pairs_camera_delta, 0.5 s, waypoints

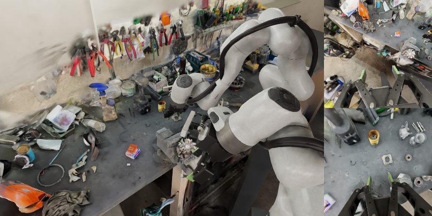R 62 46 1352, -10 48 87, 93 -27 26, 59. L 91 175 725, -47 57 68, 29 -62 73, 88. Camera 997, 1 -77 -64

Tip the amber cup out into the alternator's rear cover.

R: position x=-49 y=-68 z=+78 rotation rx=+28.4 ry=-13.9 rz=+8.7 grip=-1
